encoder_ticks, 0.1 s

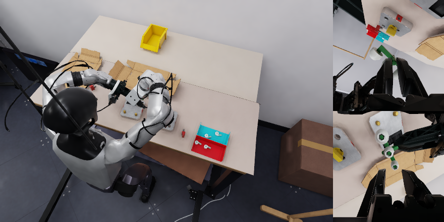R joints -130 -59 121 10 18 -38 43, 316 -58 184, 28 32 -91, 23 89 39, 27. L joints -86 57 -81 5 82 -26 33, 300 -18 134, 7 -87 -49, 86 30 -41, 8. Camera -145 -360 937, 46 19 -86, 38 -92 0
570,1379,3423,2162,2250,1615,2532,27,1072,2695,1129,2102,2987,1755,2428,8

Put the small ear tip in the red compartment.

568,1379,3422,2158,2252,1621,2531,28,1071,2695,1131,2096,2989,1755,2425,0
